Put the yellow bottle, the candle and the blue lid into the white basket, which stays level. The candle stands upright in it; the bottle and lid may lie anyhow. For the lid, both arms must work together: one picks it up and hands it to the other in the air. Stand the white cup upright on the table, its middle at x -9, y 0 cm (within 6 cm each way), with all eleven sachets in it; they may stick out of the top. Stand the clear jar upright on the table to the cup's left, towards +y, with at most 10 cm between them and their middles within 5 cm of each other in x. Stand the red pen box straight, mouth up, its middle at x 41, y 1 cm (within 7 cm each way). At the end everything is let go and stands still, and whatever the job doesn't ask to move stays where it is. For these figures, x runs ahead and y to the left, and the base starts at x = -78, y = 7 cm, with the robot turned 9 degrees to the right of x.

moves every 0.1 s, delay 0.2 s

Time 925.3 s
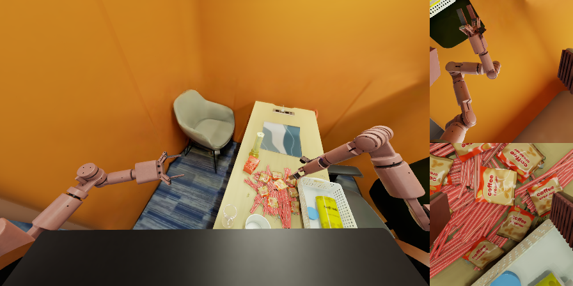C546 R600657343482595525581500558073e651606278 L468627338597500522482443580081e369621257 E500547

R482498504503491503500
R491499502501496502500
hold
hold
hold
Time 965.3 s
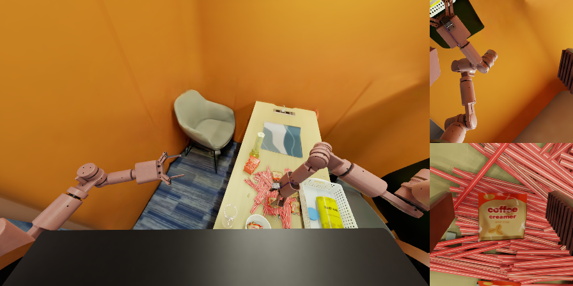C546 R576681321482598502516501599066e645604288 L468627338597500522482443580081e369621258 E500547

R507504500
R502501499
hold
hold
hold
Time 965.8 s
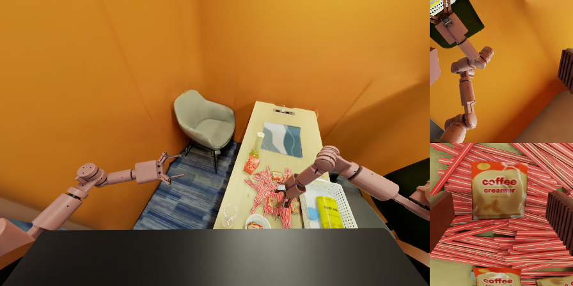C546 R582684321482598501517502599066e650602284 L468627338597500522482443580081e369621258 E500547

R499505500
R497510500
R495519500
R495526500
R496521499
R498514499
R499506499500501501489
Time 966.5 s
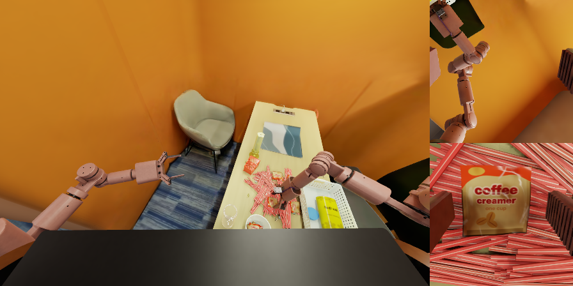C546 R580692322482598502517501599066e647605282 L468627338597500522482443580081e369621258 E500547

R500501499500501501489
R500501499500500500485
R500501500500500500491
R500500500500500500493
R500500500500500500494
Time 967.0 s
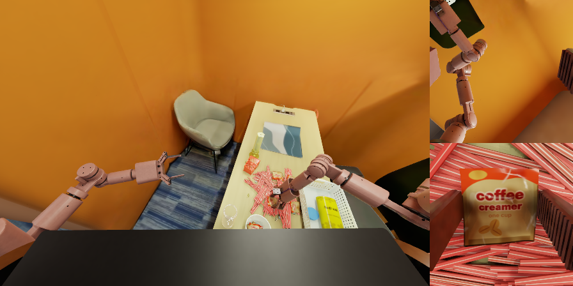C546 R579694322481598502517501598055e646607281 L468627338597500522482443580081e369621258 E500547

R500499499500500500494
R500499499500500500504
R500497500
R500495500
R501492501
R501490500
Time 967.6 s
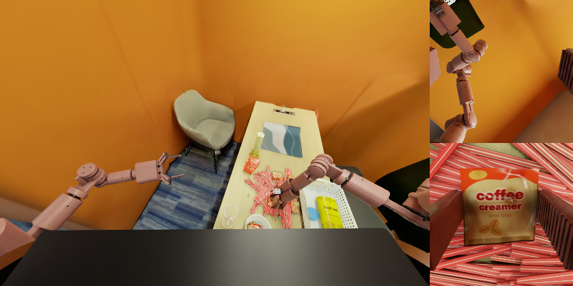C546 R579694321481598502517501598054e647606281 L468627338597500522482443580081e369621258 E500547

R500482500
R500475501
R500481502
R500488501
R500494500
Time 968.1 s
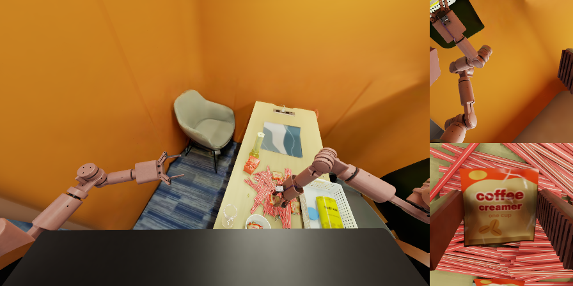C546 R579685321481598502517502598054e649604283 L468627338597500522482443580081e369621258 E500547

hold
hold
hold
R500493500500500500507
R500486500
R494473495
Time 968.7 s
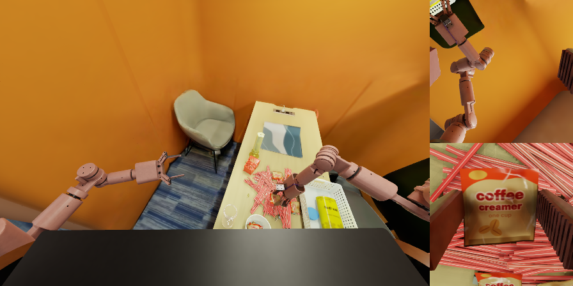C546 R579682321481598502517502598054e649602285 L468627338597500522482443580081e369621258 E500547

R489461489
R477466478500500499500
R467475467501501499500
R458487459
R455497455500500501500
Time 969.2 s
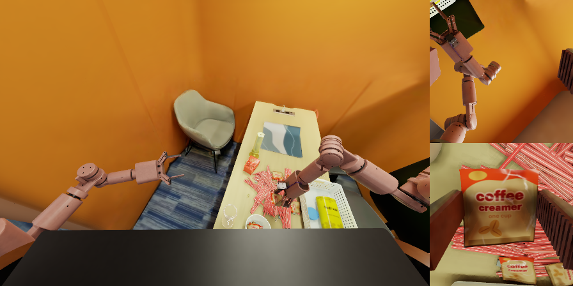C546 R573666313483599502519502598054e644602290 L468627338597500522482443580081e369621258 E500547

R456501456500501501500
R458503458
R469515469500500500500
R480527480
R492532489
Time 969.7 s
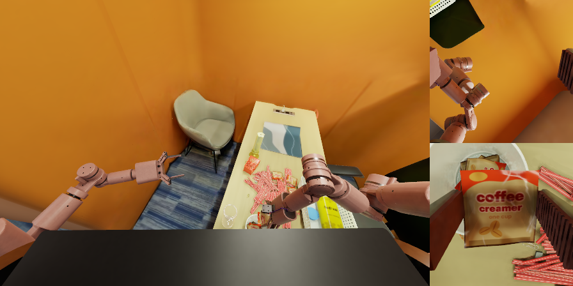C546 R551667291483599503521500598054e623614287 L468627338597500522482443580081e369621258 E500547

R499533496
R502526499
R502518498
R501509499500500500514
R501503500500500500510
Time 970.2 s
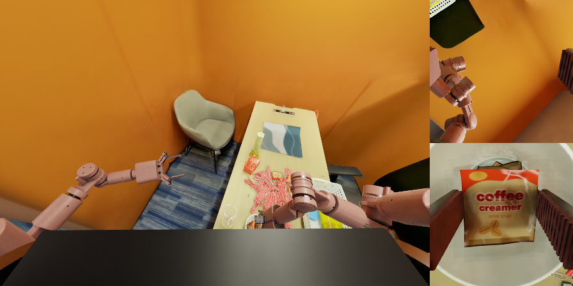C546 R548681287483599503521501598054e623618279 L468627338597500522482443580081e369621258 E500547

R500501500500500500506
hold
hold
hold
hold
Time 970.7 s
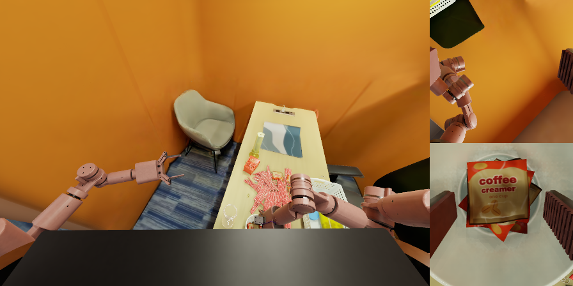C546 R548683287483599503521500598063e623618278 L468627338597500522482443580081e369621258 E500547

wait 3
R500494500
R500488500
R499475501
R500463502
R503467513
R507473522
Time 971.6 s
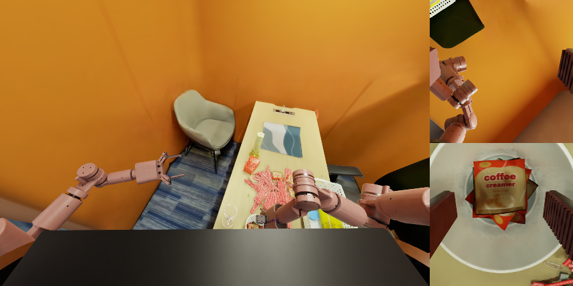C546 R549675286484599503521501598063e622617281 L468627338597500522482443580081e369621258 E500547

R515486536500499500500
R520498548
R525503553501500499500
R526504554501499499500
R526504554
